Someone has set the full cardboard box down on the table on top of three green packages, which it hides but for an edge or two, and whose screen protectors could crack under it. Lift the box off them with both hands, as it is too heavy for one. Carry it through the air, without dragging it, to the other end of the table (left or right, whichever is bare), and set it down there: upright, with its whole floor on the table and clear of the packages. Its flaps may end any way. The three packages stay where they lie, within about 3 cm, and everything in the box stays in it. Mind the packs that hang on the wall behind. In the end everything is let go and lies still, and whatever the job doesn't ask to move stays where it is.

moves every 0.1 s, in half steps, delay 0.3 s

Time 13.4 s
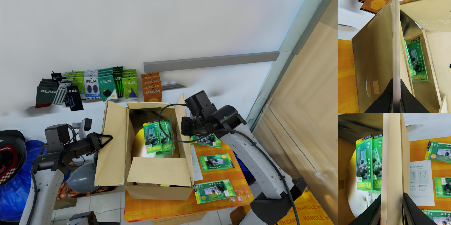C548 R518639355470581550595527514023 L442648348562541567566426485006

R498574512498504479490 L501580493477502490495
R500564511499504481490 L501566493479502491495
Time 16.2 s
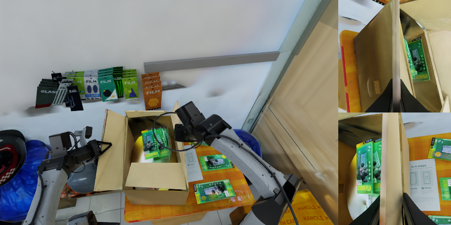C548 R514651356474582550597523513023 L439662348562544565564424490006

R505508507 L502506499
R504508505 L502504499
R502508506 L500504500
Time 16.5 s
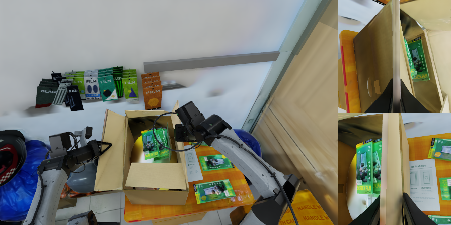C548 R514651356474583550597522513023 L439662348563544564564424490006

R502508506 L500504500
R502508504 L500504500
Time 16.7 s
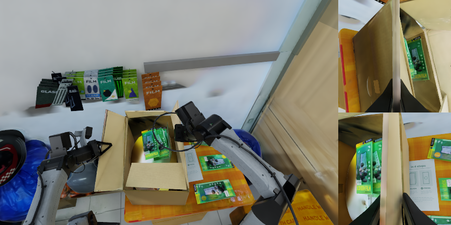C548 R515651356474583550597522514023 L439662348563544564564423490006

R502508504 L500504500
R502508504 L500504500
R502508504 L500504500
R502508504 L500504500
R502508504 L500504500
R502508504 L500504500
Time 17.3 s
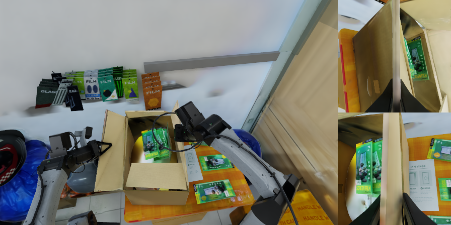C548 R514651356475583550597521514023 L439662348563544564563423490006

R503508503499500498532 L500504500501500502540
R503508501499500498532 L500504500501500502540
R500508500496502502525 L490502506504496505534
R485502489495502513500 L483498511506494508510
R481498486493502516500 L483498511506494508505
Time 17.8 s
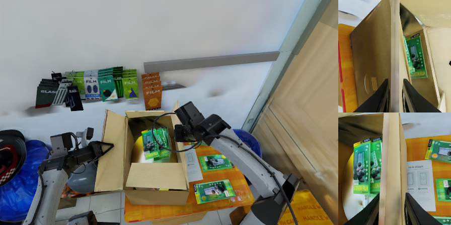C548 R517652358480583552598514515053 L441663346566544561561421491043

R482498488493502516500 L484496513506494508500
R483494490495502515500 L483496511506494508500
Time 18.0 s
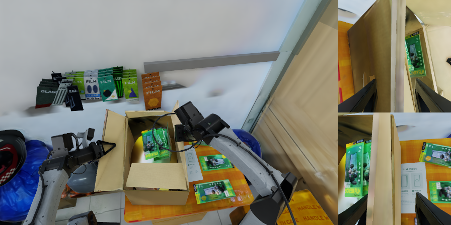C548 R517653358481583552598513515054 L441663346566544561560421491052

R488494492496502512500 L483498511506494508500
R495482487499500507500 L476490504506494508500
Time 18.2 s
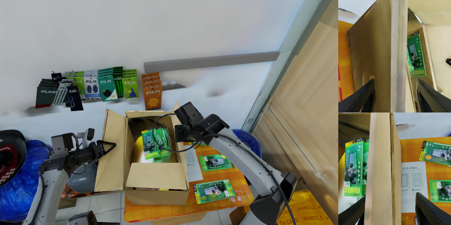C548 R517653357480584551598514514054 L441663346566544561560421491053

R502470484 L471482492505496507500
R512444476506500504500 L460462475507494506500
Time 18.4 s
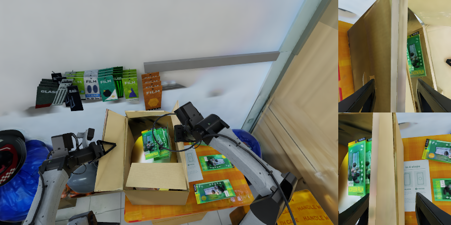C548 R516653357478584550598518513054 L441663346566544561561421491053

R514414471513502505500 L453436470515494505500
R511388469523502508500 L456416466524494505500
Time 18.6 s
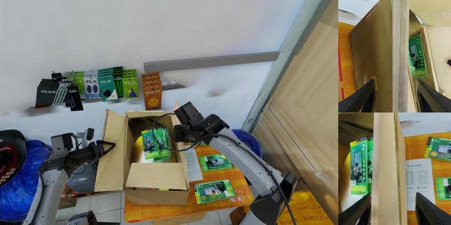C548 R516654356479585547598518512054 L438664345564547561562421496053

R512376471527502508500 L461406468528494506500
R513386479528504506500 L475406476530494505500
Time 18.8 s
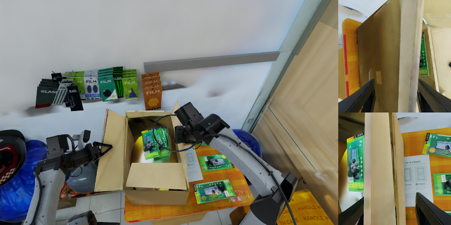C548 R517652354479586547598518512054 L435662342562548562562421499053

R514398488529506503500 L483410485528494504500
R512430493522506502500 L494436492520496501500
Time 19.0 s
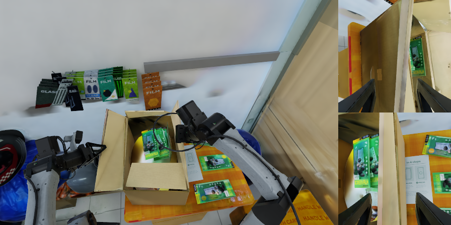C548 R517644351476583551597520513054 L431656339559545566562421498053

R512452497515504500500 L500458496513498499500
R512466497511504500500 L501476497506500500500
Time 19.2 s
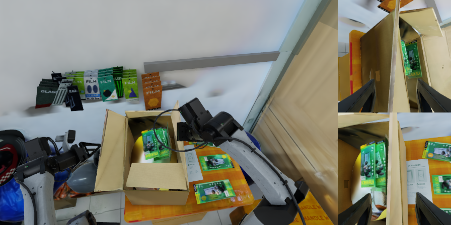C548 R517637350476579556597520514054 L429650338557542571563423495053

R509468496511502500500 L499480498
R509470496508502499500 L497480499
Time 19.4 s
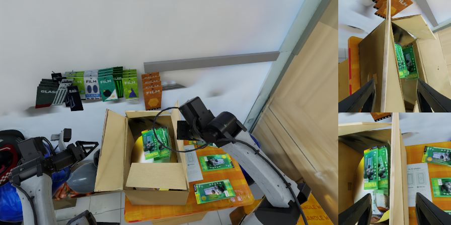C548 R518635350476578558597520513054 L429647338557540572563423492053

R507470497508500499500 L497480499
R506476498509500501500 L500486500
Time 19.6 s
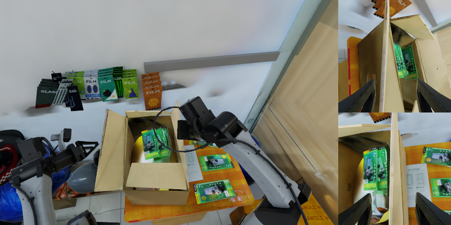C548 R518634350477578559597520513054 L429647338557539573564423492053

R504488498 L500492500
R502494499
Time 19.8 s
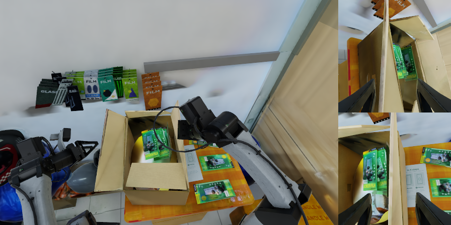C548 R519633350477577560597520513054 L429646338556539573564423491053

hold
hold
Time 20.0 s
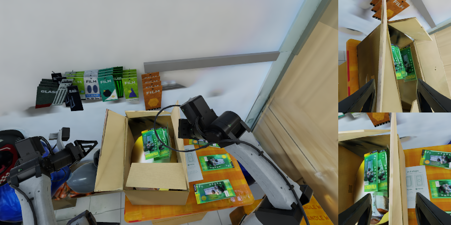C548 R519631350477576561597520512054 L429645338556538573564423491053

hold
hold
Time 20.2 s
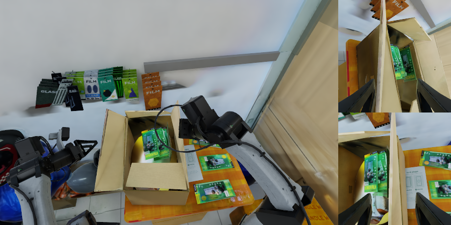C548 R519631350477575562597520512054 L429645338557538573563423491053

R497504499
R499504498
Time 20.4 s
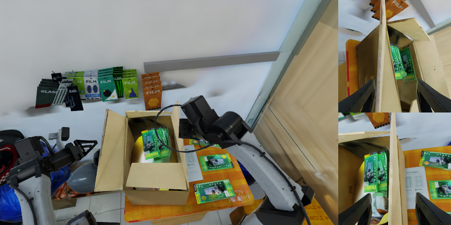C548 R519631350477575562597520513054 L429645338557538573563423491053

R500504500
R500504500
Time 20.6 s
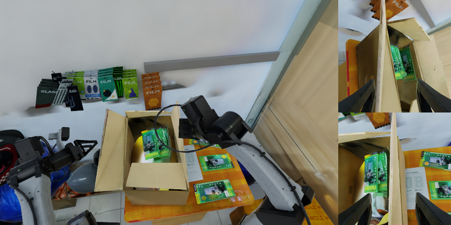C548 R519631350477575562597520513054 L429645338557538573563423491053

R500504500
R500504500
R500504500
R500504500
R500504500
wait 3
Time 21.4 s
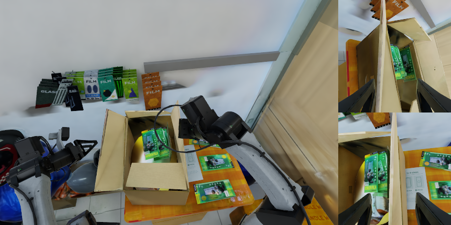C548 R519631350477575562597519513054 L429645338557538573563423491053

hold
hold
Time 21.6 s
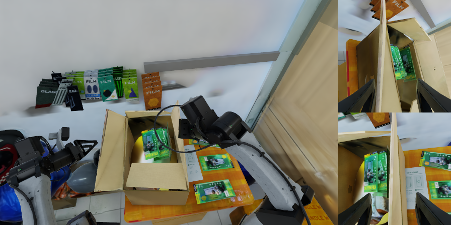C548 R519631350477575562597519513054 L429645338557538573563423491053

hold
hold
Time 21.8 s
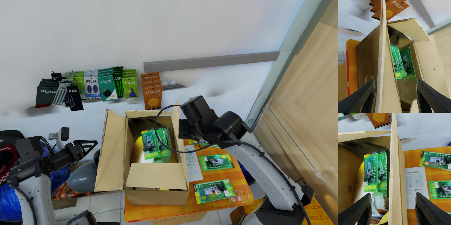C548 R519631350477575562597519513054 L429645338557538573563423491053

done
